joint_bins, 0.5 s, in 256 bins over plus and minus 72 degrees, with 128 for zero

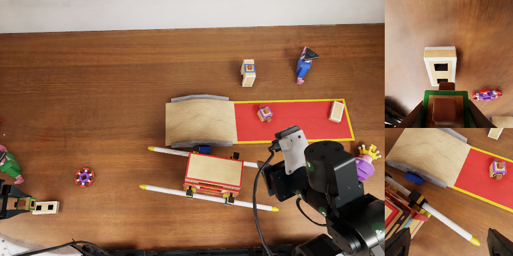R joints 23 42 43 -49 0 0, 214 -156 206, 61 26 -75, 39 -92 0, 65. L joints 62 113 76 -78 15 -25, 153 454 66, 2 -50 -86, 100 3 1, 31. Camera 66 30 793, 36 -1 -93, -3 -100 0

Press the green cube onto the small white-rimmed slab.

128 128 128 128 128 128 179 128 129 127 131 128 127 0
